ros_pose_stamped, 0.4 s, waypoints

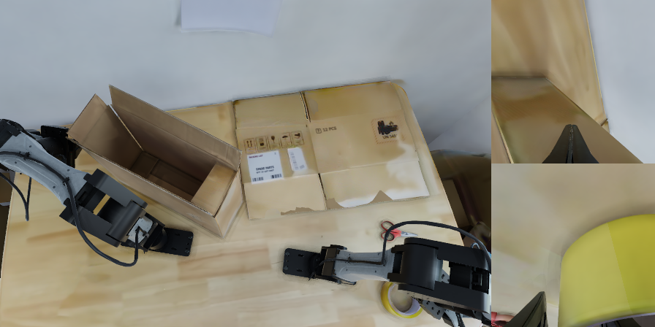R -12 -474 35, 18 31 -93, -86 50 1, 37. L 179 429 209, 56 -10 -82, 83 3 56, 0. Camera -99 -40 970, 36 6 -93, 16 -99 0
right_pose: {position: {x: -0.0120, y: -0.4738, z: 0.0350}, orientation: {x: -0.489, y: 0.853, z: 0.094, w: 0.157}}
right_gripper: {position: 0.0366}
left_pose: {position: {x: 0.1787, y: 0.4292, z: 0.2091}, orientation: {x: 0.676, y: 0.673, z: 0.171, w: 0.247}}
left_gripper: {position: 0.0000}

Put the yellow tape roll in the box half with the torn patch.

right_pose: {position: {x: -0.0119, y: -0.4734, z: 0.0352}, orientation: {x: -0.491, y: 0.853, z: 0.090, w: 0.154}}
right_gripper: {position: 0.0000}
left_pose: {position: {x: 0.1782, y: 0.4282, z: 0.2090}, orientation: {x: 0.676, y: 0.673, z: 0.173, w: 0.243}}
